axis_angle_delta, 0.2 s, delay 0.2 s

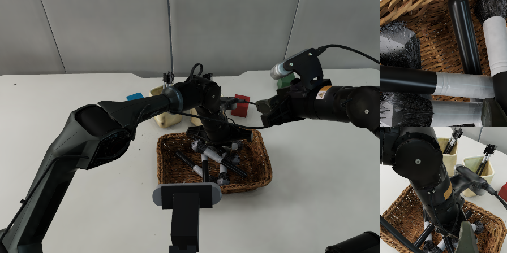R 260 -177 342, 67 45 -59, 56 -83 0, 50. L 321 -106 102, 1 -29 -96, -35 -90 27, 17. Camera -240 -1 834, 66 -2 -75, -3 -100 0

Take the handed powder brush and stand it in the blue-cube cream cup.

right position: 0.0 0.0 0.0; rotation: -0.25 -0.97 -0.06 0.1; gripper: 5.0
left position: -0.4 0.1 1.9; rotation: -0.71 -0.54 0.46 0.7; gripper: 0.0
